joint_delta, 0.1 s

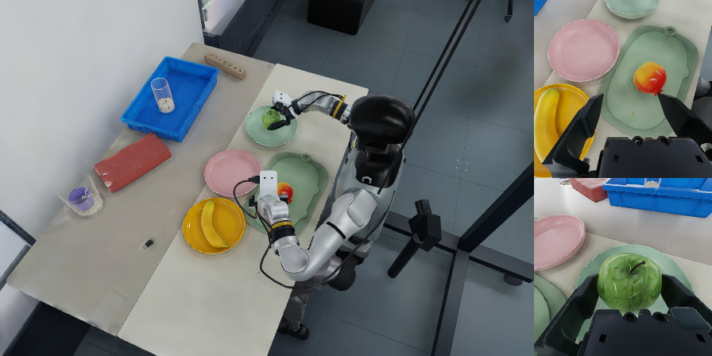R joints -26 -44 -1 16 21 37 37, 382 -238 58, 74 35 -57, 39 -92 -4, 73. L joints -43 74 -40 -31 -64 48 -21, 252 77 104, 27 -60 -75, -92 -40 -1, 78. Camera 11 642 1147, 22 -50 -84, -92 -40 0

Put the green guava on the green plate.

R485520517576474434500472 L509449497432478526561503
